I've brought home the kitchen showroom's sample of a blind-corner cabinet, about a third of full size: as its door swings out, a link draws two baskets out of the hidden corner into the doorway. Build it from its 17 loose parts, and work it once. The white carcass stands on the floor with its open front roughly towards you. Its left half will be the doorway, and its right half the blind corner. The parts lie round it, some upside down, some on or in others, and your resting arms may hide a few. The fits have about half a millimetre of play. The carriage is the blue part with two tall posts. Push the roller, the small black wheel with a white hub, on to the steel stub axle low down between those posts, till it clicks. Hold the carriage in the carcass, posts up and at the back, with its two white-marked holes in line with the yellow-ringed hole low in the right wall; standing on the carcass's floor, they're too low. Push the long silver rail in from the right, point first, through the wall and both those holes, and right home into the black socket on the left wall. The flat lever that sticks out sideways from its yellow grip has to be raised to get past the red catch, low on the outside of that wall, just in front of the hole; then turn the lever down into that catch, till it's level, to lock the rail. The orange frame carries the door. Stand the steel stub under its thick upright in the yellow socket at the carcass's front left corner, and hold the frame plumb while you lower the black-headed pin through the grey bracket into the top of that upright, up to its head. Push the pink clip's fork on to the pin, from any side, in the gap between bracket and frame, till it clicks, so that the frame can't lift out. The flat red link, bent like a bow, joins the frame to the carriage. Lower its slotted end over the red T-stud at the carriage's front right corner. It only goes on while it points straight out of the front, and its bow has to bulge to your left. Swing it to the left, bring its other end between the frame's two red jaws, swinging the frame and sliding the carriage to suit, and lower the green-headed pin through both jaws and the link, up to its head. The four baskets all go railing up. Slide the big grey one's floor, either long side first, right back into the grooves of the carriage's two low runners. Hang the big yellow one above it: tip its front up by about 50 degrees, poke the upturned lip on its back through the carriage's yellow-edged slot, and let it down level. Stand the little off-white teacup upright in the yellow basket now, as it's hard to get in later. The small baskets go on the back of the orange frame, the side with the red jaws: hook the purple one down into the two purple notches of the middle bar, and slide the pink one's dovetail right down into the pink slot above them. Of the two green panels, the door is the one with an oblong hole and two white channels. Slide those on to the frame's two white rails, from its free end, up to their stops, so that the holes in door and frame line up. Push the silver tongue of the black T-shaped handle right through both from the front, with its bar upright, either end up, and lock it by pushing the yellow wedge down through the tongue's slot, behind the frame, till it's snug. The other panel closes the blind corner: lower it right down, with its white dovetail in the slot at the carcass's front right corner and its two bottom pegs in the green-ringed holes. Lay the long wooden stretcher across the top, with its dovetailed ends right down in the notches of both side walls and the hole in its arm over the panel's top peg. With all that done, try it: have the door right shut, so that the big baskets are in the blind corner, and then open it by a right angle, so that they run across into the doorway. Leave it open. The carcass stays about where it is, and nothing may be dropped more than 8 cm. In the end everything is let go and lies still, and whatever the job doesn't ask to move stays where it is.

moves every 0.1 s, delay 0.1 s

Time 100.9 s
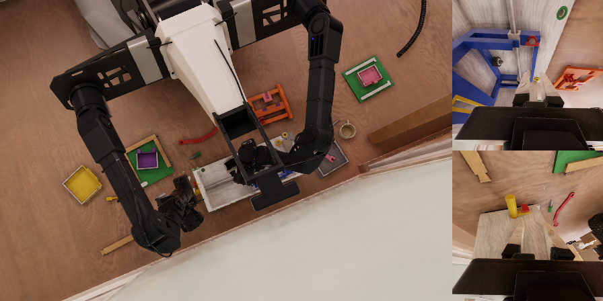C581 R470850272518591538465470589035 L528855297523597508462501592016

hold
hold
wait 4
L498497515500493499504
L497494530500486499500
L496495540501484499505
